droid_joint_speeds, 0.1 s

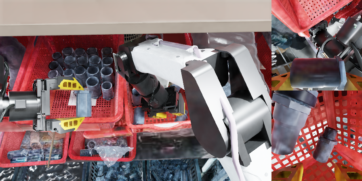R joints 30 138 107 -78 25 45, 366 -98 53, -6 -50 -86, -16 -85 51, 38. L joints 9 88 53 -37 63 -73, 312 131 198, 28 -86 -43, 83 0 55, 56. Camera 50 14 616, 58 -2 -82, -3 -100 0

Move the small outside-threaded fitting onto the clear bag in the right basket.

[-0.15, 0.16, 0.13, -0.09, -0.06, 0.59, 0.60, 0.00, 0.00, 0.00, 0.00, 0.00, 0.00, 0.52]
